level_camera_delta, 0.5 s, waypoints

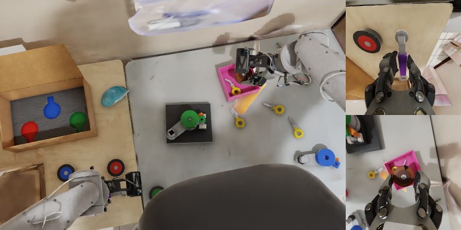R 228 1006 376, -55 83 6, 10 0 99, 56. L -203 1045 1, 0 100 0, 15 0 -99, 22. Camera 1088, 0 97 23, 100 0 0

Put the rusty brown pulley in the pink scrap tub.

R505519503499501500459 L500500500500500500478
